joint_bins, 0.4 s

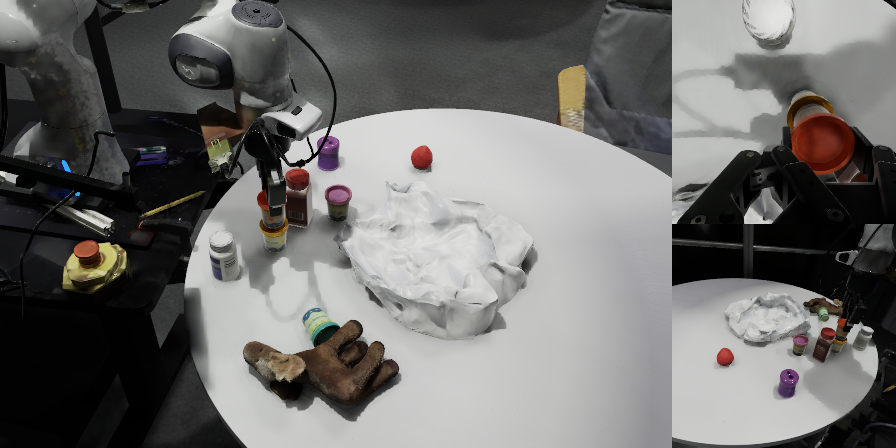R joints 4 -2 -10 -162 -2 161 -35, 367 -38 107, 0 0 -100, -50 87 0, 51. Camera 701 -905 906, -18 71 -68, 97 25 0

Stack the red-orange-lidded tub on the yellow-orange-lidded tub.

128 128 128 128 128 128 128 32
